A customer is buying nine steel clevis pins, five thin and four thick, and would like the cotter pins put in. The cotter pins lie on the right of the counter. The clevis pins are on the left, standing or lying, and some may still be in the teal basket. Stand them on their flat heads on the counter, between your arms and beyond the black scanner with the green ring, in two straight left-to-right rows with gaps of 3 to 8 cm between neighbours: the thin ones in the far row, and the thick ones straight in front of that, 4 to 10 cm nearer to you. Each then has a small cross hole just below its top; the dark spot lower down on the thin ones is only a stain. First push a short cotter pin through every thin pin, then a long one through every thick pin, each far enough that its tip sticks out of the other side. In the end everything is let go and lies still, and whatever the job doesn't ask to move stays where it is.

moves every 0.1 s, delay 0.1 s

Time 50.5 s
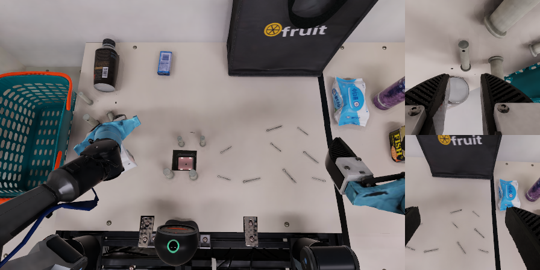C573 R565590273499564577600497503096 L434660305468576557412500452033

L501518508
L502512506
L502510505
L502509505
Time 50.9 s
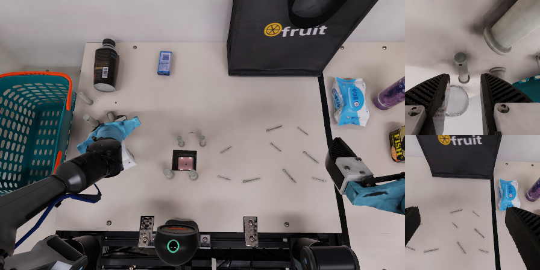C573 R565590273499564577600497503096 L432665307469576557412499452033

L502509504
L503509504
L503509504
L502509504
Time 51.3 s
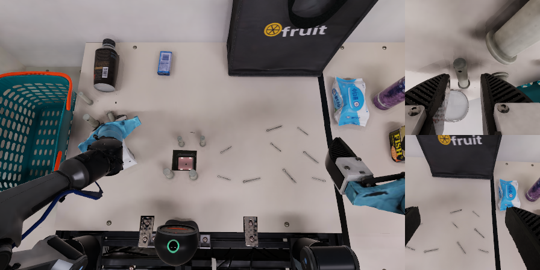C573 R565590273499564577600497503096 L432668309469576557412500452033

L503507502
L503504501
L504502500
L504501500
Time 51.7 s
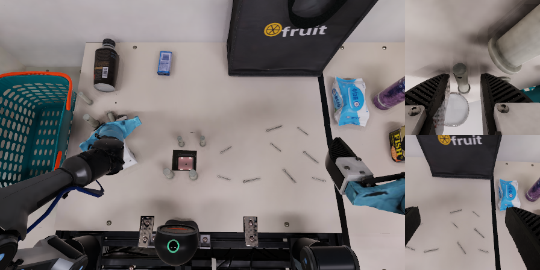C573 R565590273499564577600497503096 L432670309469576557412500453033

L504501500
L504501500500500499467
L503501500500500499467
L502501500500500499481
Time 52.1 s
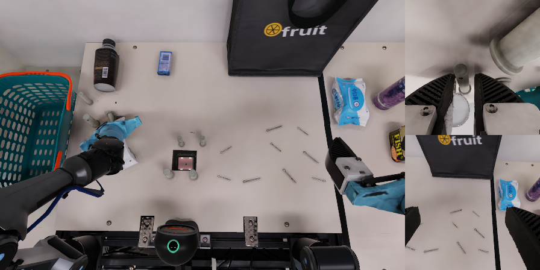C573 R565590273499564577600497503096 L432670309469576557412500453016

L501501500500499499488
L501501500500500500488
L501500500500500500488
hold
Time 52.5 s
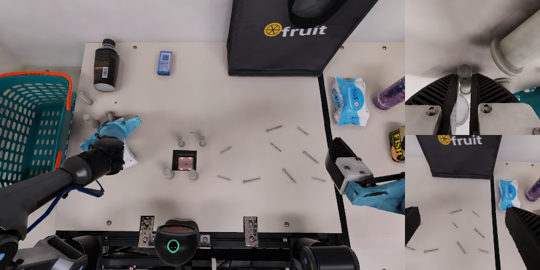C573 R565590273499564577600497503096 L432670309469576557412501452013

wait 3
L501494500
L500487501
L503479500501498496490
L505471499503495492490
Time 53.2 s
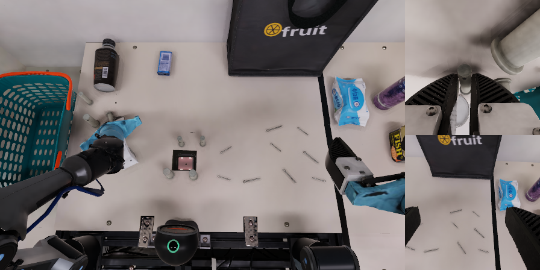C573 R565590273499564577600497503096 L432669309470577556412500452013

L508471499506492487490
L510475499507490483490
L511481498507488481490
L513484498508487478490
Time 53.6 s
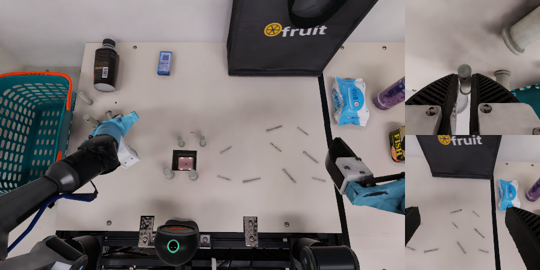C573 R565590273499564577600497503096 L435663308475579556418514445013

L514486497507486477490
L513488496507486477490
L513489496506486478490
L512490496506486478490
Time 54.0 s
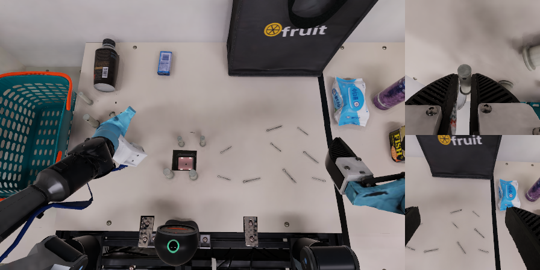C573 R565590273499564577600497503096 L440661306485580558432535435013

L512490496505486477490
L513490496505486477490
L513490496504486477490
L514491496504486477490
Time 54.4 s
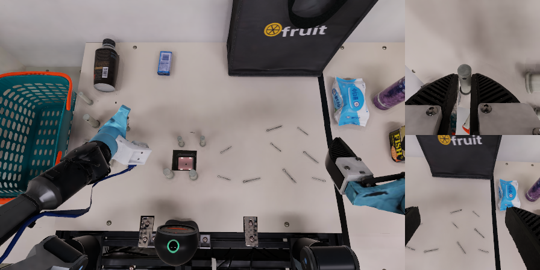C573 R565590273499564577600497503096 L444660305494580560452550428013

L514490496504486477490
L514490496503486476490
L514490496503486476490
L514490496502486476490
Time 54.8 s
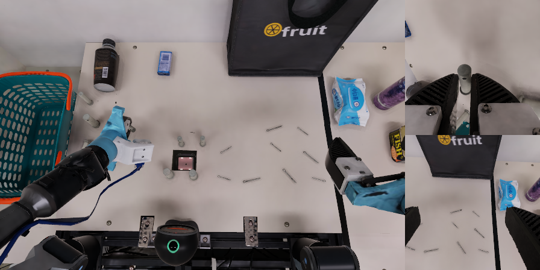C573 R565590273499564577600497503096 L448659303503579561477560423013

L514490496501486476490
L514490496501486476490
L514490496501486475490
L514490496501486475490
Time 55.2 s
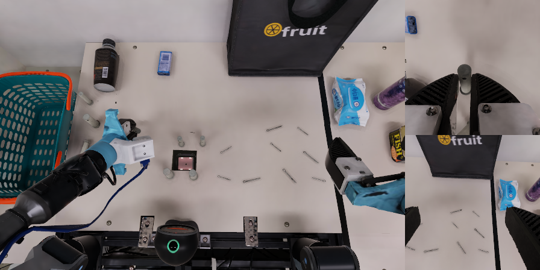C573 R565590273499564577600497503096 L453658301512578562503562421013

L515489497500486476490
L515489497500486476490
L515489497499487476490
L515489496499487475490
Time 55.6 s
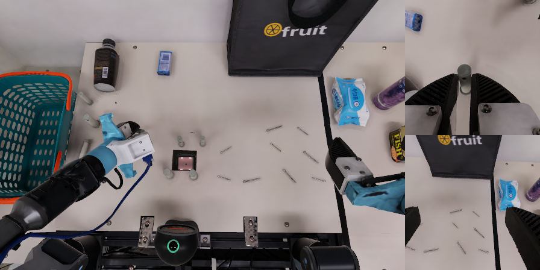C573 R565590273499564577600497503096 L457658299521575562529556423013

L516489496498487475490
L515489497498487475490
L515489497498487475490
L515489497497488475490
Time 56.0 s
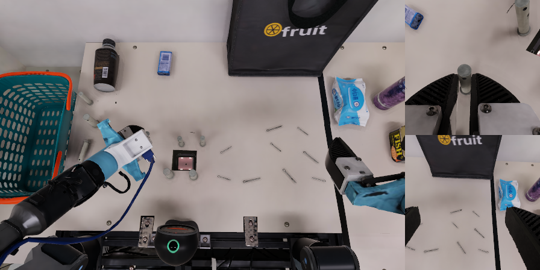C573 R565590273499564577600497503096 L461658297529573562552543426013

L515489497497488475490
L514489497496488475490
L514491497496489476490
L514492497496489477490
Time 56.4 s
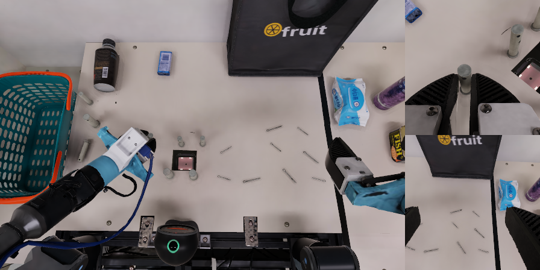C573 R565590273499564577600497503096 L465658295537569562571522433013

L513497497497491479490
L511502498497491481490
L508501500498494487490
L504501502500497493490
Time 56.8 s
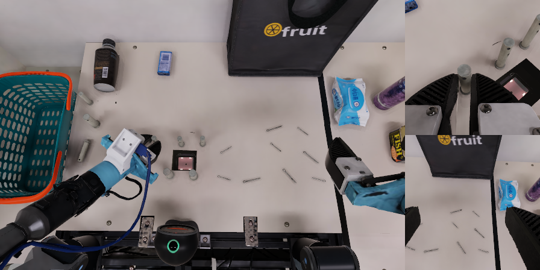C573 R565590273499564577600497503096 L468659293544564563580503441013

L502501503502500497490
L502503503503501499490
L501503503503500499490
L501502504503500498490
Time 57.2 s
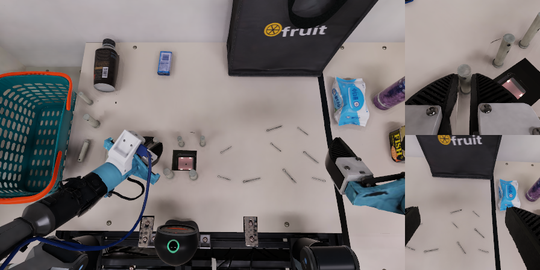C573 R565590273499564577600497503096 L469662292545564562581500441013

L501502504503499498490
L501503502
L499502501
L498502499
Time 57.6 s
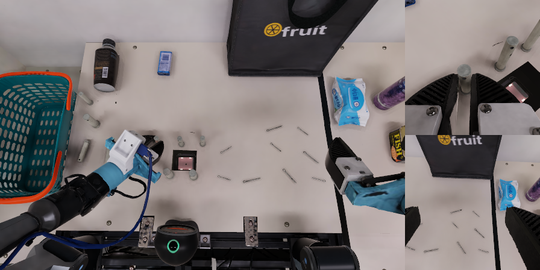C573 R565590273499564577600497503096 L469662294546561564582500442013

L499502498
L499502498
L499502498
L499502498
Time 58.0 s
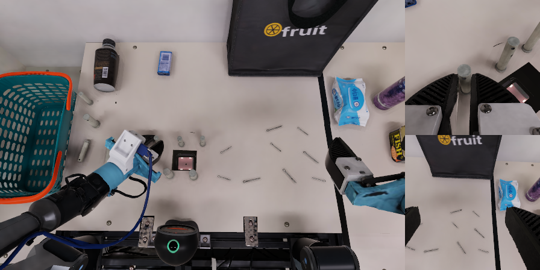C573 R565590273499564577600497503096 L469662294546561565582500442013

L499502498
L499502498
L499502498
L499502498
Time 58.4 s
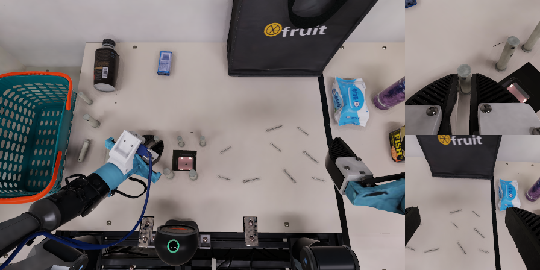C573 R565590273499564577600497503096 L469662294546561565582500442013

L499502499
L499502499
L499502499
L499502499
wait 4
L500501499499501500521
L500501499499501500521
L500501499500500500516
L502494504
L503491507503499498500
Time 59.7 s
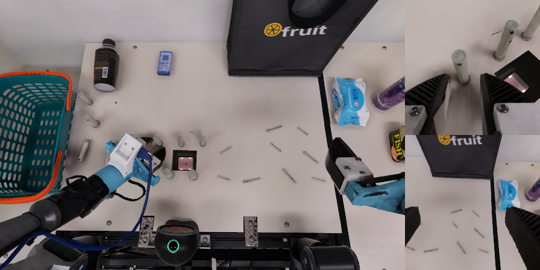C573 R565590273499564577600497503096 L468665292545564562581500441032

L504491506503500498500
L504491506503500498500
L501486502503500498500
L498481497
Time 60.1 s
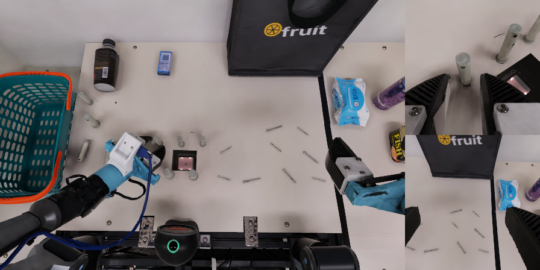C573 R565590273499564577600497503096 L468664292545563563582500442032

L494478492
L490480488
L482486486496496503500
L476492485493491506500
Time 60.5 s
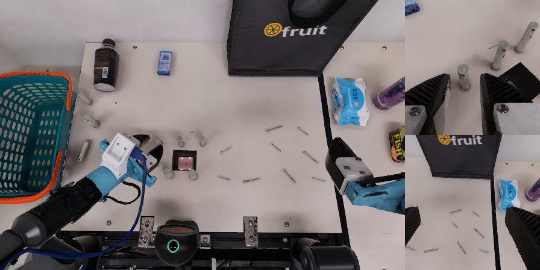C573 R565590273499564577600497503096 L467657290547560565581500441032

L469498485492486508507
L465500486492483508507
L461502486493480508500
L459503486494478507500
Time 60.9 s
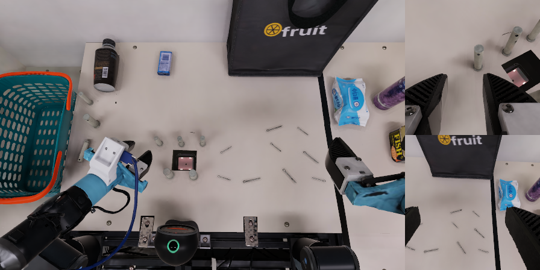C573 R565590273499564577600497503096 L458655286533568565588502453038

L457503488497477507500
L458503489499478507500
L467503492499483506500
L471503493500485505500
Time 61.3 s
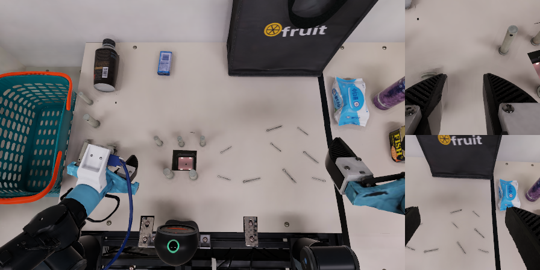C573 R565590273499564577600497503096 L447656282514572568596506473038

L474502494501487504500
L474502494502488503500
L480501497502492503500
L482501497502493503500
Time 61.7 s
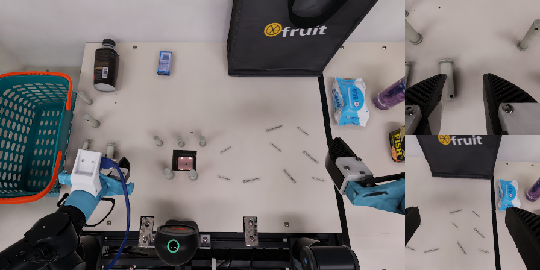C573 R565590273499564577600497503096 L441656280505572569598509484038

L484500498502494503500
L483500498502493503500
L483500498502493503500
L486500498502494503500
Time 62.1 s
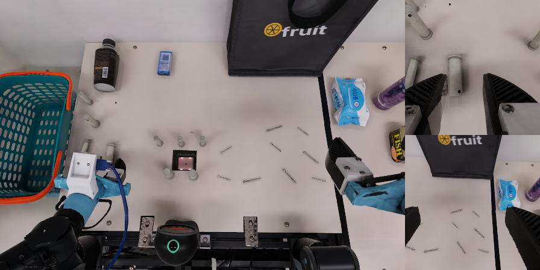C573 R565590273499564577600497503096 L438657279500572570599510490038

L486500498502495503500
L485500499502494503500
L485499499502495502500
L488499500502496502500
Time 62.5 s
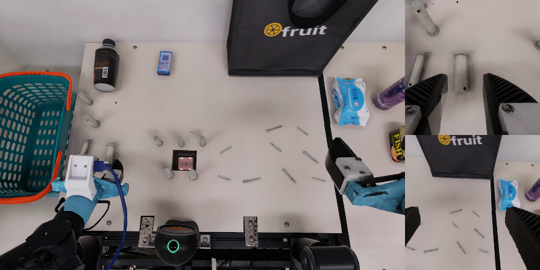C573 R565590273499564577600497503096 L436657278497571570599510494038

L490499500501497502500
L491499500501498502500
L491499500501498503500
L492499500501498503500
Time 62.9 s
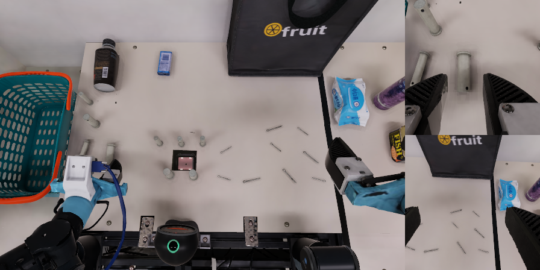C573 R565590273499564577600497503096 L436657278496571571599510495038

L493500500501498503500
L496500500
hold
hold
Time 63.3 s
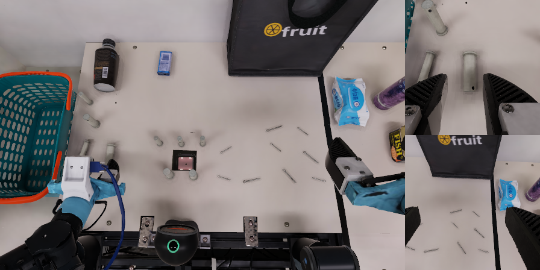C573 R565590273499564577600497503096 L434656278493570571599513497038

hold
hold
L500506501497500500500
L499511501494501501500
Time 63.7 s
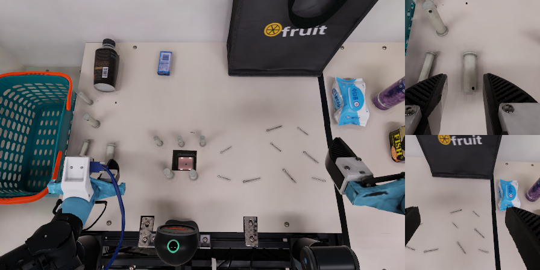C573 R565590273499564577600497503096 L433656278493570571599512497038

L501517504493501500500
L504521505492502500500
L505518504494502499500
L504515505497502499500
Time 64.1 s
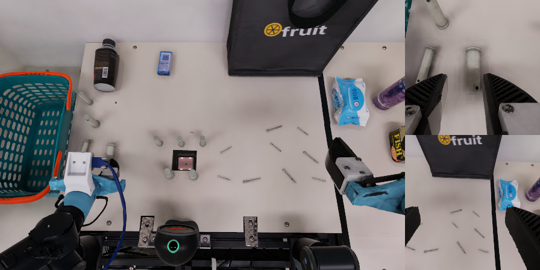C573 R565590273499564577600497503096 L432661279492574567599514497038

L503514504
L502512504
L503511503
L503510503
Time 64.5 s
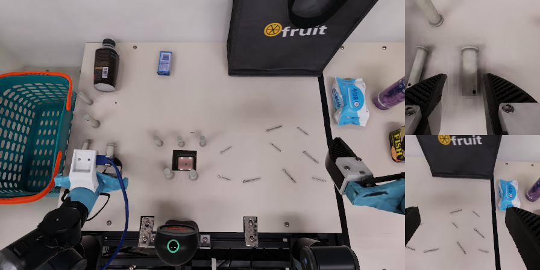C573 R565590273499564577600497503096 L433664281492574566599514496038

L502508502
L502508501
L501509501
L501509500
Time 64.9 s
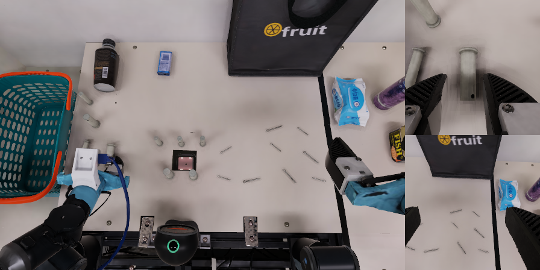C573 R565590273499564577600497503096 L433666282493574567599513496038

L501508500
L501506499
L501505498
L501505498
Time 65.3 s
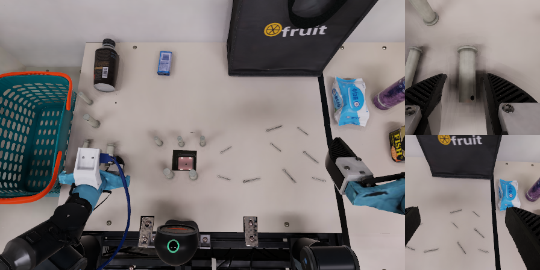C573 R565590273499564577600497503096 L433668283493574566599514495038

L500505497
L500504497498500499461
L500503498498500500461
L501502499498500500475
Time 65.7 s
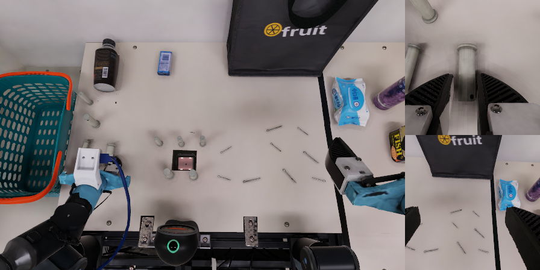C573 R565590273499564577600497503096 L433668282493575566599513495022

L501501499499500500482
L501501500499500500482
L501501500500500499482
hold
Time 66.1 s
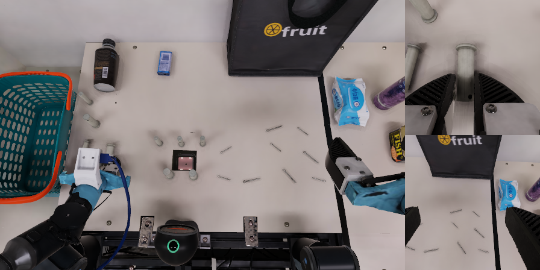C573 R565590273499564577600497503096 L433668282493575565599513495019

hold
hold
hold
L500498499
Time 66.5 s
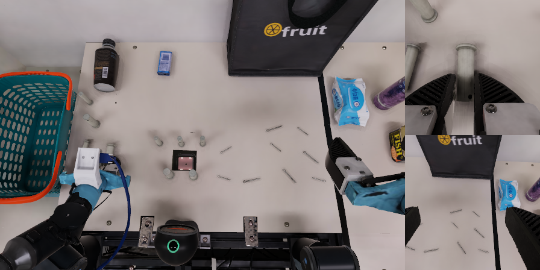C573 R565590273499564577600497503096 L433669282494575565599512496019

L500495499499499499490
L500491499499500501490
L500486500500501501490
L501482501501498498490
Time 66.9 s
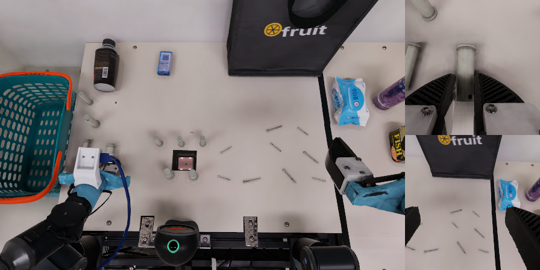C573 R565590273499564577600497503096 L433668281493577564599513495019

L501478504501494495490
L502478504500488490490
L502480503499484486490
L502483501497481484490
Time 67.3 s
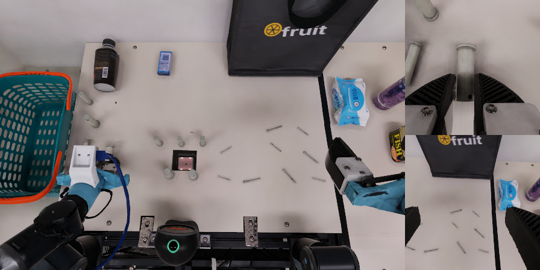C573 R565590273499564577600497503096 L434664281495579561600506501019

L503485500497481483490
L504486500496481483490
L505487500496481483490
L506487500496481483490
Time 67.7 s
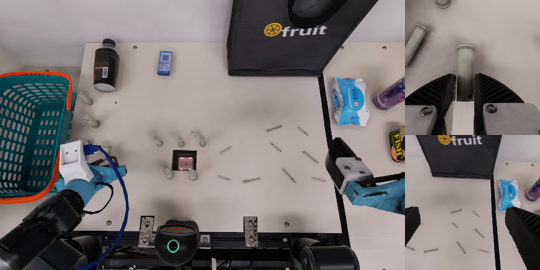C573 R565590273499564577600497503096 L434662280496584555597489523019

L507487500497482482490
L508487499496482482490
L509487499496482482490
L510487499496482482490
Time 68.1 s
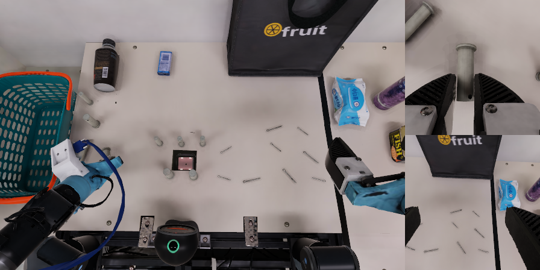C573 R565590273499564577600497503096 L436661278500588548586475545019

L510487499496483482490
L511487499495483482490
L512486500495483482490
L513486500494484481490
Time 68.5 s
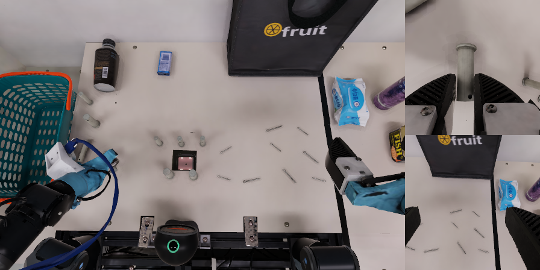C573 R565590273499564577600497503096 L438660276507591542568465564019

L513487499494484481490
L513488498494485482490
L514489498493485482490
L515489498493485481490
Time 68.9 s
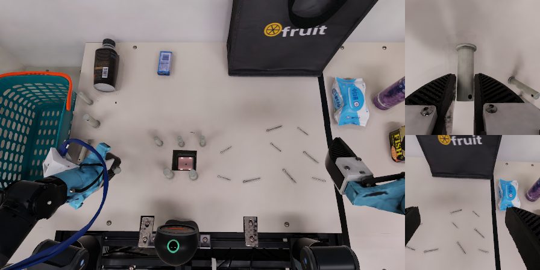C573 R565590273499564577600497503096 L441658275517592536547460579019

L516489499493485481490
L516489499492486480490
L516489498492487480490
L517489498492487480490
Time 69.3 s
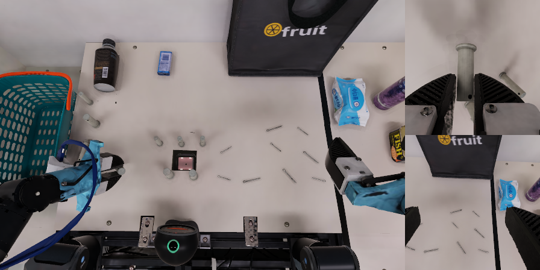C573 R565590273499564577600497503096 L445657273529590531523461589019

L518489498492488480490
L518490498492488479490
L519491497491489478490
L519492496491489478490
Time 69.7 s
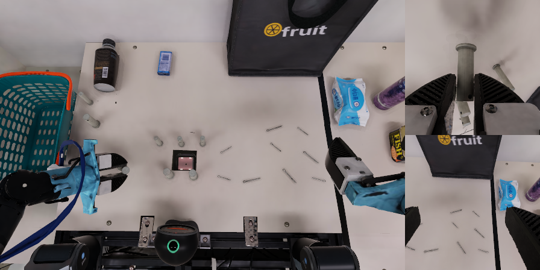C573 R565590273499564577600497503096 L449656273543586529500468595019

L520492495491490477490
L520493495491490477490
L520493495491490477490
L520494496492490477490
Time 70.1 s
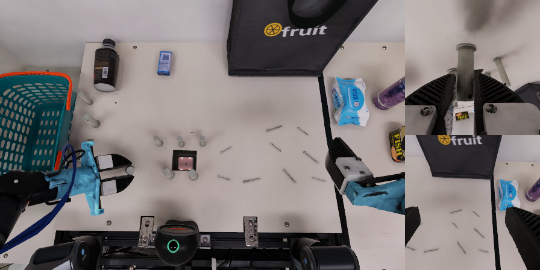C573 R565590273499564577600497503096 L453656271557578527480481596019

L520494496492491477490
L518499497494492479490
L516502498495493481490
L512501499498496486490
